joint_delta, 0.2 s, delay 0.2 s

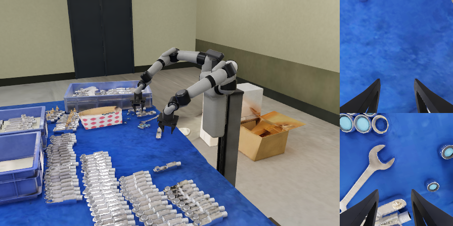R joints -90 48 -91 -92 34 47 -54, 439 -229 78, 0 1 -100, 94 -34 0, 42. L joints -97 55 -104 -67 26 -42 -68, 410 283 136, -7 -30 -95, -84 53 -10, 44. Camera 908 1703 787, -32 -88 -34, -94 34 0

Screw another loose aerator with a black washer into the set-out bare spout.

R543535515677390315395501 L582534540460757545421501
